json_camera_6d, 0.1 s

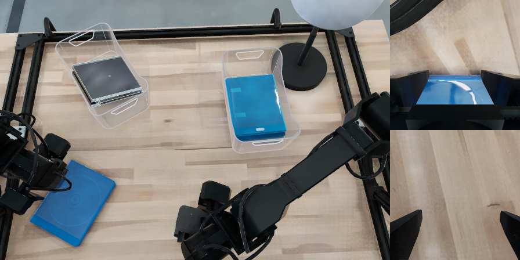R -1 219 730, -44 28 85, 21 -89 40, 71. L -354 128 816, 11 46 88, 44 -82 37, 78. Camera 808, -1 -41 -91
{"right": {"position": [-0.001, 0.219, 0.730], "rotation": [-0.872, -0.354, -0.339, 0.207, -0.892, 0.401], "gripper": 0.071}, "left": {"position": [-0.354, 0.128, 0.816], "rotation": [-0.891, -0.350, 0.290, 0.442, -0.818, 0.369], "gripper": 0.078}}

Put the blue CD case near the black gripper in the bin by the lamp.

{"right": {"position": [-0.001, 0.219, 0.730], "rotation": [-0.872, -0.355, -0.338, 0.208, -0.892, 0.401], "gripper": 0.070}, "left": {"position": [-0.321, 0.145, 0.807], "rotation": [-0.912, -0.308, 0.271, 0.396, -0.837, 0.378], "gripper": 0.079}}
